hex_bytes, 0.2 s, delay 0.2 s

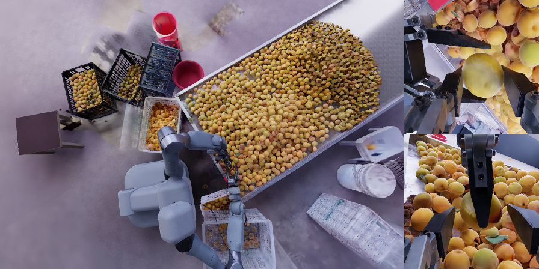R 226 1262 -87, -7 23 97, 88 -44 16, 58. L 227 1267 -84, 47 71 -53, 9 56 82, 39. Camera 1417, 1 99 11, 100 -1 0

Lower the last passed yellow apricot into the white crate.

8008008008008008008FF800800800800800800A9C
